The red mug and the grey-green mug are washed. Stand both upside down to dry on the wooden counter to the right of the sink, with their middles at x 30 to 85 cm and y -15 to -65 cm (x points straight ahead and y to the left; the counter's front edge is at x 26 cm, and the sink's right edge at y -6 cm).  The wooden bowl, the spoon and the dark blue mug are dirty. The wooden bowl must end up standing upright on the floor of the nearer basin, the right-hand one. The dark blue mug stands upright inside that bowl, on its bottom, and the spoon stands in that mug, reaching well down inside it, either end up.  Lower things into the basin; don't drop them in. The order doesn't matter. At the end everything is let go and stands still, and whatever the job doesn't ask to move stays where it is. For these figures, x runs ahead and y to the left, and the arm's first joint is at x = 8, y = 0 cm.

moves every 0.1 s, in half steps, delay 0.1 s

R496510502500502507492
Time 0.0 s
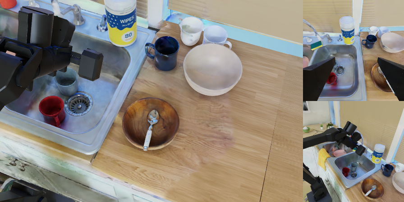C560 R456647370527564572593502464087

R494520506498506513492
R481540514497514527496
R472556520495520540500
R466578526489530553493
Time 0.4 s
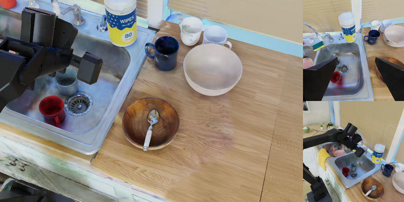C560 R454653372523568569589514457073

R464590529485536559500
R461596530481544562491
R461594527479548561500
R461592527477552557491
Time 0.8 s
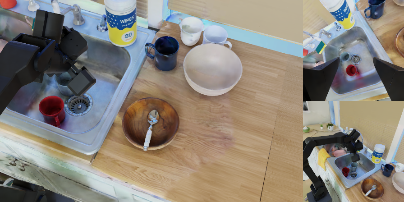C560 R447671377511582556563538432063

R461592527477556554500
R462592525475560548491
R460592524475562546500
R460592524474564540491
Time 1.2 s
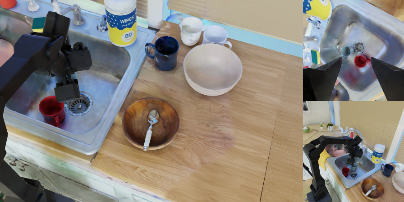C560 R439689381500592538515538409053

R459594523472566539500
R460596521471568534493
R460594524471570529500
R457596525472570525500
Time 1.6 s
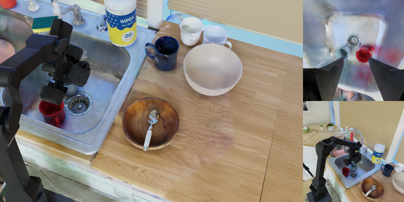C560 R431708385492597521463517408046

R459596523471570522500
R460598521472568517500
R460600521471568515500
R464588519476558511500
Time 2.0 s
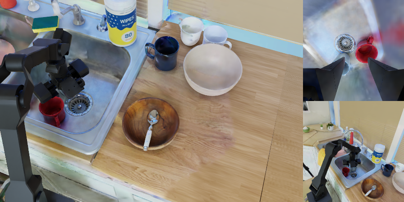C560 R423728389487599506423494436046

R471574515478550507500
R483550508483532503500
R491532503489520502500
R496512502497510501500
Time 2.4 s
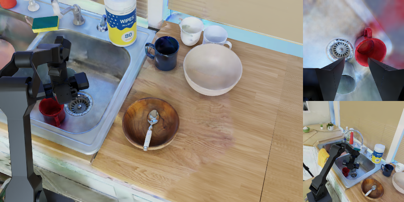C560 R418742391485599497408485464046

R499504502
hold
hold
hold
